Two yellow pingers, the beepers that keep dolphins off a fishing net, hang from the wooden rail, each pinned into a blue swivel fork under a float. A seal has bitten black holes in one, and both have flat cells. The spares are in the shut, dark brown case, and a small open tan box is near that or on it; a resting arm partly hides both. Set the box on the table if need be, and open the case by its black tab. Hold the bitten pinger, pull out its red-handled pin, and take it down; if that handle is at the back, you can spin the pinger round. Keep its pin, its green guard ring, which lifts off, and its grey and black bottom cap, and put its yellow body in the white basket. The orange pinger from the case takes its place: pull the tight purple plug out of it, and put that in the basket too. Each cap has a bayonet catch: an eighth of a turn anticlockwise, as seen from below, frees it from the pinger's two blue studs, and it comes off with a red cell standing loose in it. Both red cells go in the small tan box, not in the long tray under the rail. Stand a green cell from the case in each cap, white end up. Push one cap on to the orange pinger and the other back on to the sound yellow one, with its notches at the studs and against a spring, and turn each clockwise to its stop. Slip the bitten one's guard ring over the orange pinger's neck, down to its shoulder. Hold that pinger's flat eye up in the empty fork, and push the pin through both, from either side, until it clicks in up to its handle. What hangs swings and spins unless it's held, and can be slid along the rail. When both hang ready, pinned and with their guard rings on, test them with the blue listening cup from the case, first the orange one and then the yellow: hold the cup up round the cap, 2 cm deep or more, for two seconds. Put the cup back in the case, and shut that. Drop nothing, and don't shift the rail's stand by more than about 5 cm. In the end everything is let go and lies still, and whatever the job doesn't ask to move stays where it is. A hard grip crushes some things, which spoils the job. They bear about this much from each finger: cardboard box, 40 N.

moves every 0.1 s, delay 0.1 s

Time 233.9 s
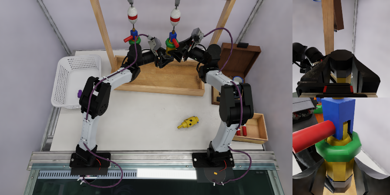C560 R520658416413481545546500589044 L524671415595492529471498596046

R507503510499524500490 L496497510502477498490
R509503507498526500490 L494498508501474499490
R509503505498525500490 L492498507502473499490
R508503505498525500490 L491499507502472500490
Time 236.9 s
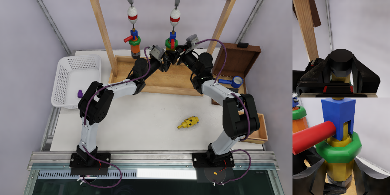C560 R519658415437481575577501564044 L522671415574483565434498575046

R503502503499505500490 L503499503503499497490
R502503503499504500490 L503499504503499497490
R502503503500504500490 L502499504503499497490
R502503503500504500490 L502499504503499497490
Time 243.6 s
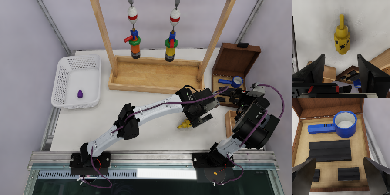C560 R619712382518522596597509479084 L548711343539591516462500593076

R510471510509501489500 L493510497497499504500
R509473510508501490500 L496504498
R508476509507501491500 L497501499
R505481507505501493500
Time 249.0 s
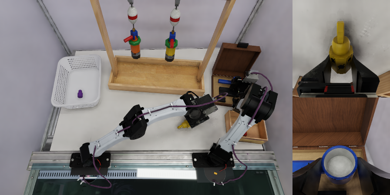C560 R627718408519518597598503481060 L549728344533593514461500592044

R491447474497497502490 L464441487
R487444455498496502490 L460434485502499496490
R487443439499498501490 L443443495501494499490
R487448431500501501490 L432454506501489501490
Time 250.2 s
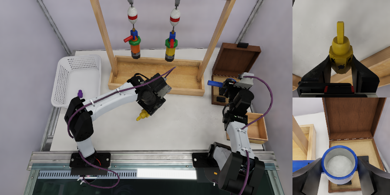C560 R589684380523509597597503477060 L487699353523595523429500570044

R440501488502506508490 L415480519507471497490
R442500489500506508490 L416481519508470497490
R440500491498506505490 L416485518507468498490
R438495493497506503490 L417487518506467499490
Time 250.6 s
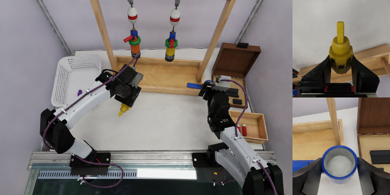C560 R563685377515510598598507484060 L462692361519591537411501545044

R433487501498504501490 L421490521502468501490
R429484505499501500490 L424494522498469503490
R426485512500496499490 L429496526494473504490
R422486516501490500490 L433493532492476504490
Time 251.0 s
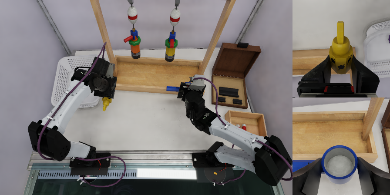C560 R536685378507517598600501492060 L438689369506591542401501512044

R420485524501482502490 L439493540491481503490
R417483530502475504490 L442496542490485502490
R415480535504467505490 L448499544489491501490
R411479538506461506490 L451499546490494500490
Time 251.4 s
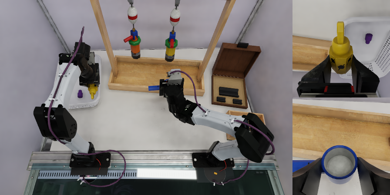C560 R512686386489521597599499512060 L418687387495593536401499489044

R419481539507462505490 L455499551494498499490
R428482541508465505490 L456498554498500499490
R442481542508473504490 L457504554503501500490
R452480543508481504490 L459510555507502500490
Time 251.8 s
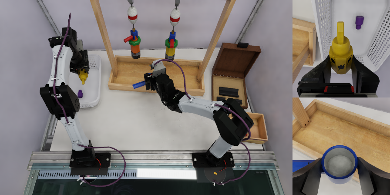C560 R492688399460522589591500541060 L402687409493593536401499483044

R463477544507489504490 L464530544507502501490
R470477544507494505490 L468544541507502501490
R476478541506497505490 L474560530506502501490
R480482537505498504490 L477572525505502501490
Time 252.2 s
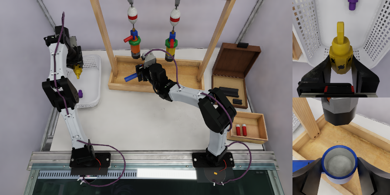C560 R481686412453518587588500547060 L392699420492591540402500482044

R484486531504498503490 L485570515503502501490
R487487527504498502490 L490557510503502501490
R493488518504498502490 L495542506502502500490
R497487511503499502490 L499534501501502500490
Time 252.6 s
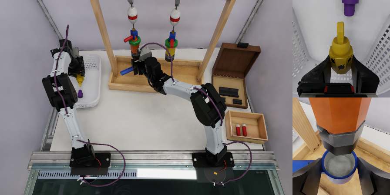C560 R477685420453516587588501548060 L389720421493593537402500482044

R500487506503499502490 L499523500
R500486505503499502490 L499516498
R499485506504499502490 L499508499
R499484506504499503490 L499505499
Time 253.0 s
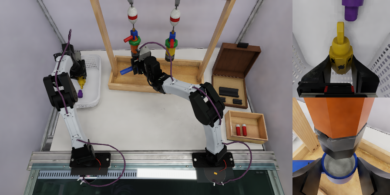C560 R477686420453517587588500548060 L389724422493592538401500483044

R499486505504499502490 L499505497
R500490504503499502490 L500505496
R500494502 L500504496
R499494501 L499501498
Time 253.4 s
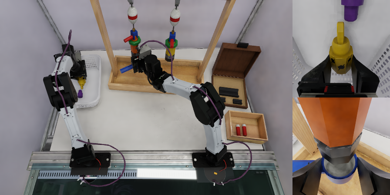C560 R477684421452515587588500548060 L388726421494593537401500483044

R498495501
R499496500
R499498500
hold
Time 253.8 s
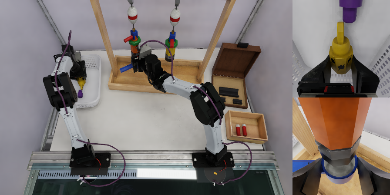C560 R477682421452513587587501549060 L388726421494593537401500484044

hold
hold
hold
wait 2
L501498500500499500525
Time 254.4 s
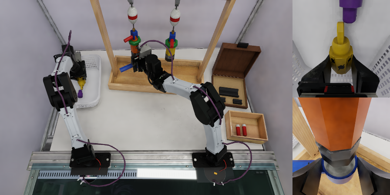C560 R477682421452513587587501549060 L388726421494593537401500484044

L501498500500499500525
L501498500500500500522
hold
hold
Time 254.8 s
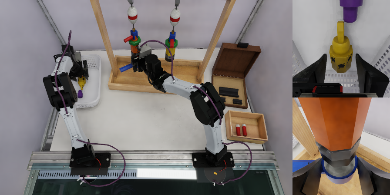C560 R477682421452513587587501549060 L388726421494593537401500484068

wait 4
R500500502 L503483489498499499500
R499498503499500499490 L505467479495500499500
R499495503 L505451476495500499500
R499493502 L504438478
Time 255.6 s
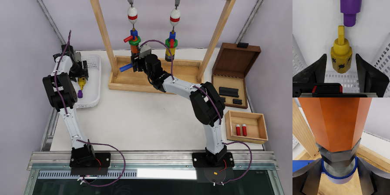C560 R476681422452512587587501549060 L389721417495594533401500484068

R501494501 L504434479
R501495500 L505438474
R502497500 L507443467
R502497500 L508446463497500499500
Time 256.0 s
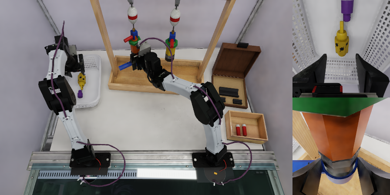C560 R476679422452512587587501549060 L390702412494593536401500484068

R502499500 L506445467499499500500
R502500499 L505442472503499501500
R502499499 L502458482
R502499499 L501477488
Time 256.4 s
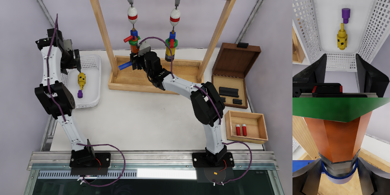C560 R476679422452513587587501549060 L392685405493592539401500484068

R502498500 L500494493
R502497500 L499502497497500499500
R502496500 L498503499
R502497500 L498502500
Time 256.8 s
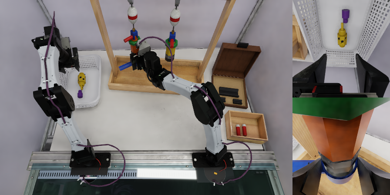C560 R476680422452515586587500549060 L392682403493592539401500484068

R501496500 L498504501
R501496500 L498506501
R501496500 L498507501
R500496500 L499505502
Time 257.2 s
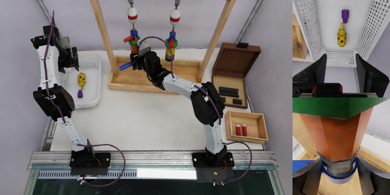C560 R476680422452515586587500549060 L392682403493592538401500483068

R500496500 L500502501
R500496499
R500496499
R500496499
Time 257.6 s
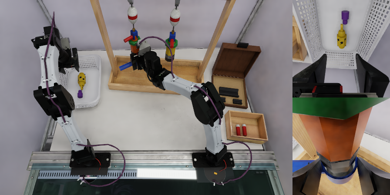C560 R476680423452515586587500549060 L392683403494593537401500483068

R500496499
R500496499
R498494498
R496491496
R497489496
R497488496
R499488497
R499489498
R499492497
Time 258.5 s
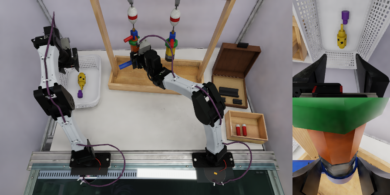C560 R476676422452514587587500549060 L392683403494593537401500483068

R499494497
R500491497
R500488497499500499490
R499481498
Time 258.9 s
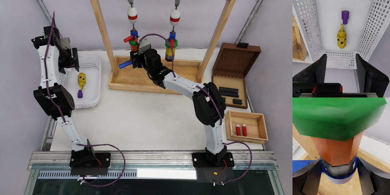C560 R476675422452514587587500549060 L392683403494593537401500484068

R499476499501500501490
R499482498
R500491497
R499499497
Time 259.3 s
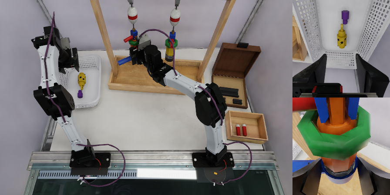C560 R476668422452512587587501549060 L392683403494593537401500484068

R499503498
R499503498
R498502498
R499502498
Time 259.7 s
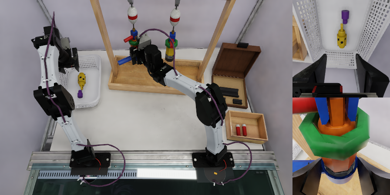C560 R476669422452513587587500549060 L392683403494593537401500484068

hold
hold
hold
hold
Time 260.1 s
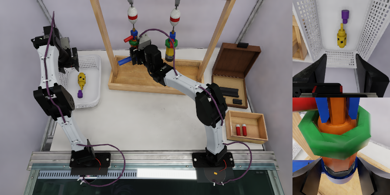C560 R476669422452513587587500549060 L392683403494592538401500484068

hold
hold
hold
hold
hold
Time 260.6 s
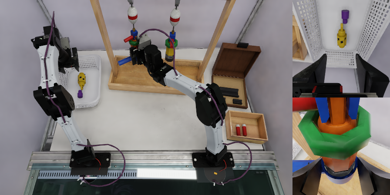C560 R476669422452513587587500549060 L392683403494592538401500484068

hold
hold
hold
hold
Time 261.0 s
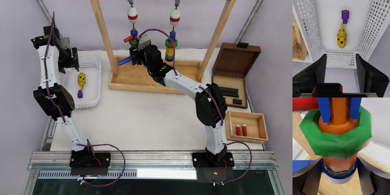C560 R476669422452513587587500549060 L392683403494592538401500484068

hold
hold
hold
hold
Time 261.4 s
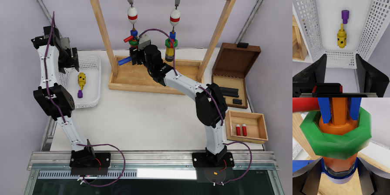C560 R476669422452513587587500549060 L392683403494592538401500484068

hold
hold
hold
hold
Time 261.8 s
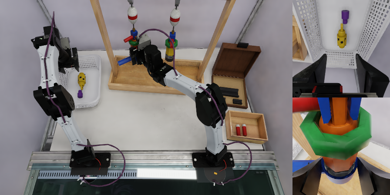C560 R476669422452513587587500549060 L392683403494592538401500484068

hold
hold
hold
hold
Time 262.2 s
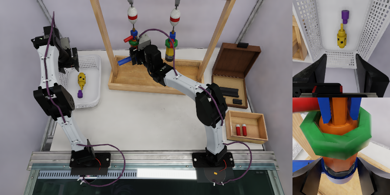C560 R476669422452513587587500549060 L392683403494592538401500484068

R499506501501500501490
R498511502502500502490
R498520502
R498527502
R497531502
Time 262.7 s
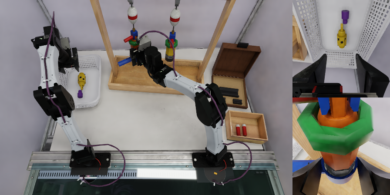C560 R476672422451512587587501549060 L392683403494592538401500484068

R497533503
R504532488
R512532474500499500490
R522531461498495498490
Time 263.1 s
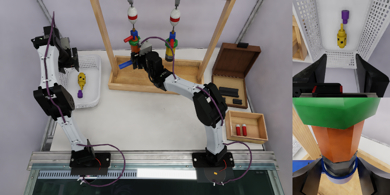C560 R478681418451513586587500549060 L392683403494592538401500484068

R529511458500491500490
R535491461503487503490
R539486463504484504490
R544494468504484502490
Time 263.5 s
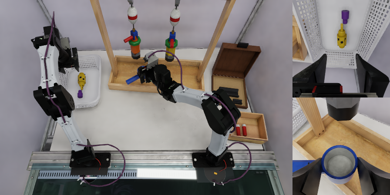C560 R488684403443516581582501557060 L392683403494592538401500484068

R545504470502484500490
R541511476501483499490
R538513480500481498490
R538512492500480497490
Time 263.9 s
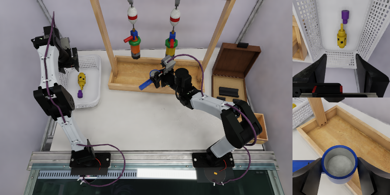C560 R504683395434514574575501567060 L392683403494592538401500484068

R538512498500479497490
R538513506499478497490
R538515510497478497490
R535515516497478498490
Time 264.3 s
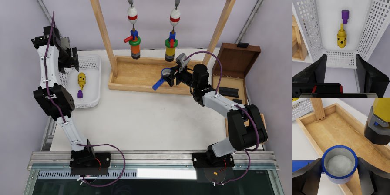C560 R519682398425513565565498576060 L392683403494592538401500484068

R533514521496480500490
R523515524495485500490
R515516524495489501490
R496514522494493501490
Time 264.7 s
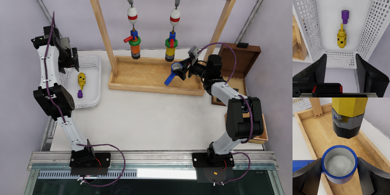C560 R530680407418511557557496582060 L392683403494592538401500484068

R483514520493495500490
R477514518493497500490
R473514517493498500490
R477516514492499500490
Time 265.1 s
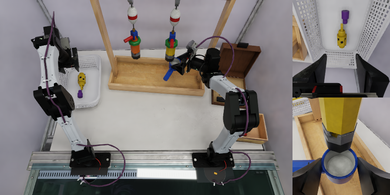C560 R523677412415509552551494586060 L392683403494592538401500484068

R483516513490500500490
R491513511491501500490
R496510510492501500490
R499511508493501500490
